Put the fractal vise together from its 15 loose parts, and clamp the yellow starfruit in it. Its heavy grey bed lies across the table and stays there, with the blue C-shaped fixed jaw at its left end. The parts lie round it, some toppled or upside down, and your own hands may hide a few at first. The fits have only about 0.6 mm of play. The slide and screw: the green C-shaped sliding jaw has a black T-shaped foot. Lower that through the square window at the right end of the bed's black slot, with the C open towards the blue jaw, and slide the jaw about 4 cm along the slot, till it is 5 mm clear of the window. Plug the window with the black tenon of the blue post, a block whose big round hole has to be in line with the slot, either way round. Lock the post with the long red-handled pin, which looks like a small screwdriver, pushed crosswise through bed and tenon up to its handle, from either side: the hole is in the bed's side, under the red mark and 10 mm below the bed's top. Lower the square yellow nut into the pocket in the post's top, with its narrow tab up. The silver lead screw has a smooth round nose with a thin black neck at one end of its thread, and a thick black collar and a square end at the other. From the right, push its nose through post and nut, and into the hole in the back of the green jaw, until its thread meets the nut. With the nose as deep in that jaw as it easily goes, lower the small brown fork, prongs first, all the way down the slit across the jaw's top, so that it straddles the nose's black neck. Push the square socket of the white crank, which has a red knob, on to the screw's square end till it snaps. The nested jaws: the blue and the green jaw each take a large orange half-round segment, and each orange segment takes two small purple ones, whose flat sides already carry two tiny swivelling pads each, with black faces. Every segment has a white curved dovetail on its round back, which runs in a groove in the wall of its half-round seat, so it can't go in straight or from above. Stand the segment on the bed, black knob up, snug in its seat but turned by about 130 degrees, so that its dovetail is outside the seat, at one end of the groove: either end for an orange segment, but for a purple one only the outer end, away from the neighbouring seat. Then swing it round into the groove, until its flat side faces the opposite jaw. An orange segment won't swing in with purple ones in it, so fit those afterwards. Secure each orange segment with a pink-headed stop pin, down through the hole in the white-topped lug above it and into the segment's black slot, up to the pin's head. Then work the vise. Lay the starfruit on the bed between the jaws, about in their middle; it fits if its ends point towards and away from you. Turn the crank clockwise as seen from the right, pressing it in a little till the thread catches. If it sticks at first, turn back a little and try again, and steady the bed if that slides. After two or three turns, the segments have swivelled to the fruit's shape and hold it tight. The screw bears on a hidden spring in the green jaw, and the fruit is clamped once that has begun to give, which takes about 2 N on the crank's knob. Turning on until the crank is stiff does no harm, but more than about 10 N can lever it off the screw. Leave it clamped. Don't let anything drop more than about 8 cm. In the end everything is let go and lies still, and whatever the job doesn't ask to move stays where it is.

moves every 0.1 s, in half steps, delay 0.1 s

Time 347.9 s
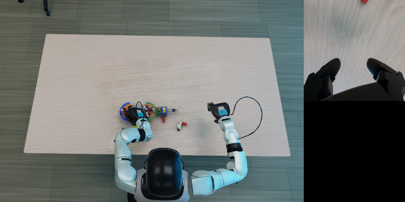C572 R584762322499600502458498591049e595725256 L476787318450585481497520598000e475733286

L484500488500492500500
L485500490500492500500
L487500494500492500500
L487500494499492502500
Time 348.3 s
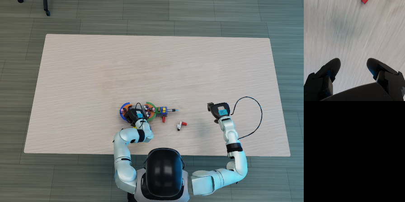C572 R584762322499600502458498591049e595725256 L476787317451585481497520598000e474733286

L487500494499492502500
L487500494499492502500
L488500495499492502500
L488500495499494502500
L488500495499494502500
L491500495
L493500496
L498500496499496502500
L504500495
L508500497500500500500
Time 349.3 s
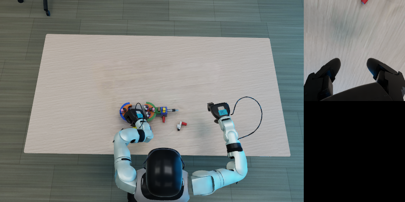C572 R584762322499600502458498591049e595725256 L476787317451585480495520598000e474733286

L514498499
L517496499
L517496499
L513496500
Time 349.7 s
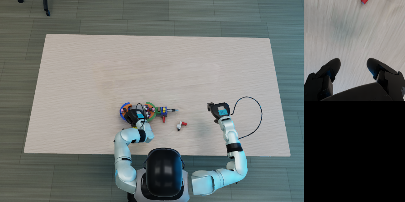C572 R584762322499600502458498591049e595725256 L476787316450584480493519598000e475733286

L513498500
L513498500
L513498500
L513498500500506497500
L510500498
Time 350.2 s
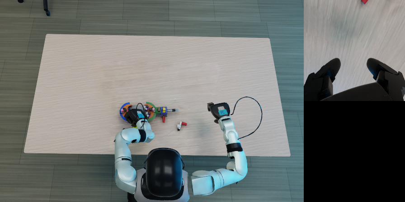C572 R584762322499600502458498591049e595725256 L477787317450585480494519598000e476733286

L507500498
hold
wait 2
L502500507507500501500
L503500515513498500500
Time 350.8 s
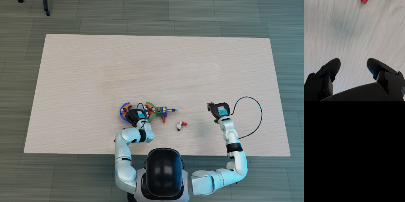C572 R584762322499600502458498591049e595725256 L478787316451585480496520598000e476733286

L502498510513498500500
L502496510517496502500
L502498510520496501500e491546468
L504496511523498501500e493546468
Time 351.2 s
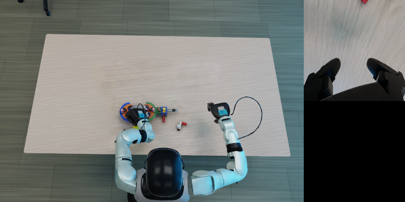C572 R584762322499600502458498591049e595725256 L478788317451586484493515599000e477736284

L503486521529500504500
L503486524524498502500
L497496513514498502500
L489498506507498501500
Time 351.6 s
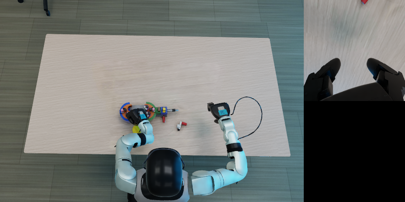C572 R584762322499600502458498591049e595725256 L479787320450586495493502600000e476741281

L489500504
L489500501
L490502496
L492502493
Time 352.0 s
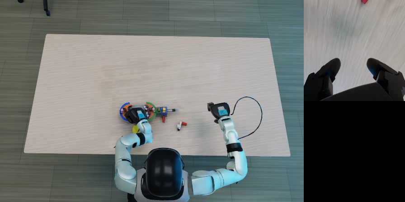C572 R584762322499600502458498591049e595725256 L476786321449586496492499600000e475742280

L494504489
L493502486e485512487
L492504485
L491500487
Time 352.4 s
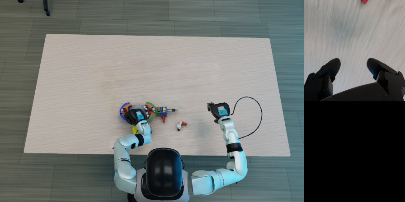C572 R584762322499600502458498591049e595725256 L476786320449586497493500600000e474742279

L491500489
L489502488
L488504490
L488504492
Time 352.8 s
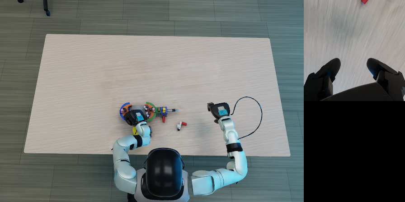C572 R584762322499600502458498591049e595725256 L476786319449586498494499600000e472743278

L488504492
L488504492
L488504492
L487504494
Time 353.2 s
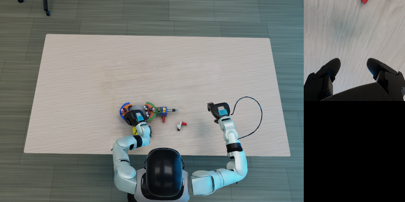C572 R584762322499600502458498591049e595725256 L476786319450586498494499600000e472743278

L490504494
L490504494
L492504493
L497504495
L504502495497500500500
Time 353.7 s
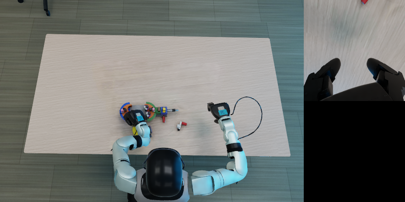C572 R584762322499600502458498591049e595725256 L476786319450587498494499600000e472743278

L511502496
L513490498
L517478502503504500500e496494505
L520456507506508500500
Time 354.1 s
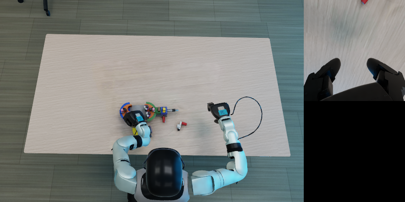C572 R584762322499600502458498591049e595725256 L475785317450586494491501600000e471742279

L516444509506508500500
L516448509503510500500
L516464503501508498500
L516482500501506498500
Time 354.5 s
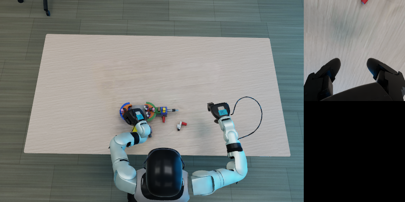C572 R584762322499600502458498591049e595725256 L476778318450586496491500600000e469739281

L514490502503506500500e498504496
L513494503503506500500e501506496
L512494505
L510492506
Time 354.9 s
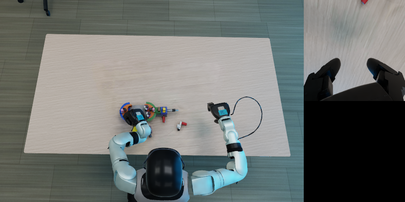C572 R584762322499600502458498591049e595725256 L476777317449586497492500600000e468739280

L510494506
L509494505
L507496504
L504498501
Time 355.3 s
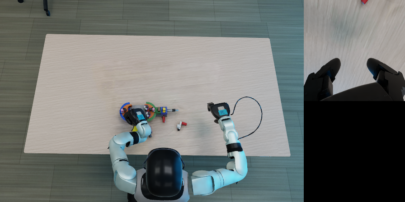C572 R584762322499600502458498591049e595725256 L477776318450586498494499600000e468739281

hold
hold
hold
hold
R485506493506492500471 L493486505500500494500
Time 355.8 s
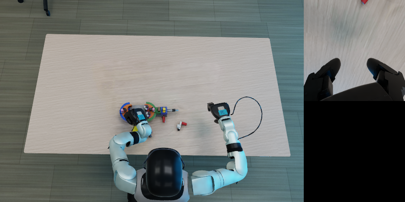C572 R584762322499600502458498591049e595725256 L477776318450586498494499600000e468738281

R471512488510482498471 L485470511501498490500
R430522477525460495479 L469434521500494476500
R399528471539442494490 L459406526500492463500e427446493
R369538459548426494500 L448380532501490453500e416438481
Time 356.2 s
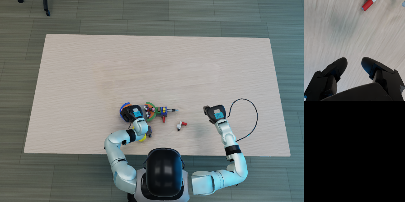C572 R575766318499599513441489580024e595728253 L471765322459591498490497599000e460731281

R359536458552422492500 L456372536503492447500
R356538452553420490500 L459370538503494447500
R354542448553418490500 L458372540505494449500
R357546445552418489500 L468402531503496460500
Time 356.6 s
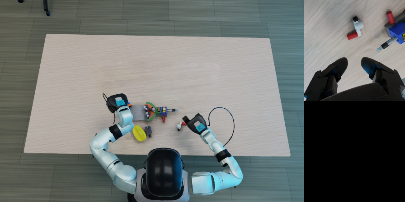C572 R551771311489590542412471539024e591735251 L462743328486599499484498599000e450721278

R358548444552418489500 L479432521502496470500
R362552442549420489500 L488466511502498483500
R362552439550418491500 L492486503501498490500
R371554439546422490500 L494494500
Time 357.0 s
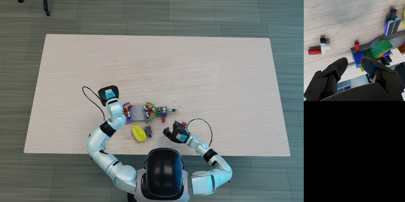C572 R526778303467574559406471484024e582743256 L460735331498600500483500599000e448717277

R379552441543428490500 L494498500
R409550453532444491500e440514546 L494500500
R431550461522458493500e442508540 L494500500
R463542473510476495500
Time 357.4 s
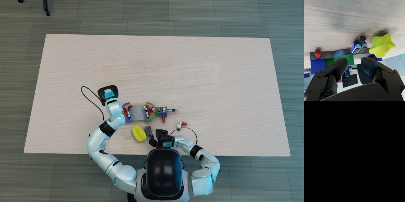C572 R509785298450562561417484447024e572747262 L459735331499600500483500598000e447717277

R479532482503488497500
R489518485500494500500
R489508488
R489502485
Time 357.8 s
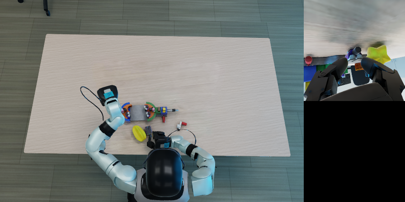C572 R507789297449562560418486445024e568748264 L459735331500600500482500598000e447717277

R491502487
R489500485
R489502485
R492500488
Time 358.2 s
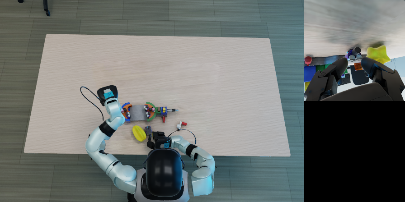C572 R507789296448561560418486444024e567748264 L459735331500600500482500598000e447717277

R494500492
R497500495
hold
hold
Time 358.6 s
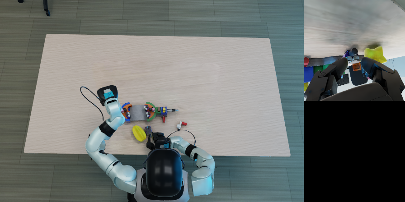C572 R506789295447562559419485443024e567748264 L459735331500600500482500598000e447715277

Le496470499
Le494440498
L501508496e498422496
L505524491490500499500e505424497
L495520490493496502500e510424495
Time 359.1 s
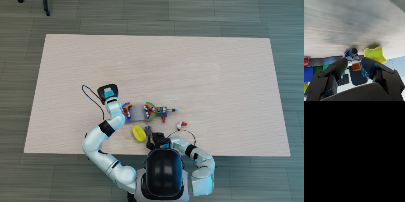C572 R506789295447561559419485443024e567748264 L460733332500600503485497599000e447708277

L482514490495492503500
L474508491499488504500
L477494499505490504500
L487484502507494504500
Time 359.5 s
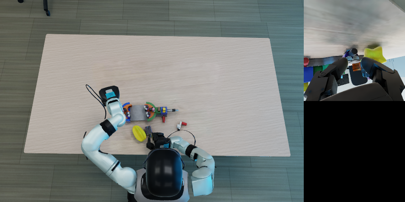C572 R506789295447561559419485443024e567748264 L460736331500600498483502599000e448701276

L495486503506498502500
L497488503
L500492503
L502494501
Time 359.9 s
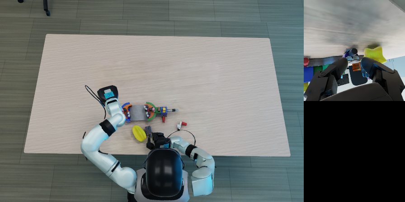C572 R506789295447561559419485443024e567748264 L459735331499600500482500598000e448699276

hold
hold
Re501484527
Re498470548
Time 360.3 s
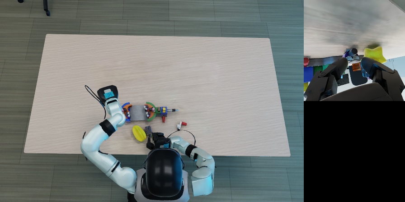C572 R505789295446561558421486441024e567747265 L459735331499600500482500598000e448699276

R503502503
R508512499495506496500
R508504509
R506494518
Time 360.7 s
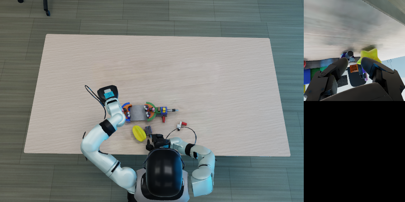C572 R505790293446562557420484442024e567745269 L459734331499600500482500598000e448699276

R503492515
R501494511
R500496506
R500498503
